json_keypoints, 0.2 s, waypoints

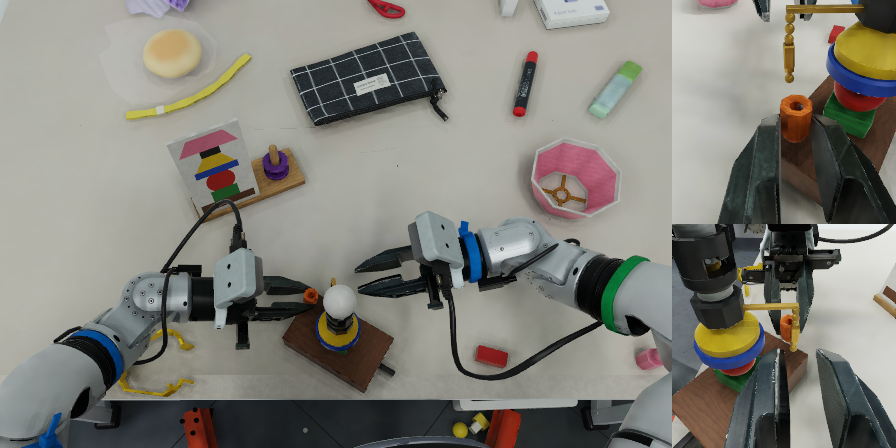R 277 -33 101, 2 97 -26, 100 -2 0, 21. L 276 41 68, -4 -95 -30, -100 4 0, 16. Camera 76 32 671, 43 -7 -90, -15 -99 0
{"right": {"points": [274.1, -148.8, 131.4, 256.4, -32.4, 100.5, 297.3, -33.4, 100.5]}, "left": {"points": [281.0, 155.3, 103.0, 258.3, 41.5, 67.6, 294.1, 40.1, 67.4]}}

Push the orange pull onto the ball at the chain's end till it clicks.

{"right": {"points": [274.2, -134.5, 126.7, 256.8, -18.2, 95.5, 296.6, -19.1, 95.5]}, "left": {"points": [282.2, 152.9, 100.4, 268.9, 38.2, 66.4, 288.9, 37.6, 66.4]}}
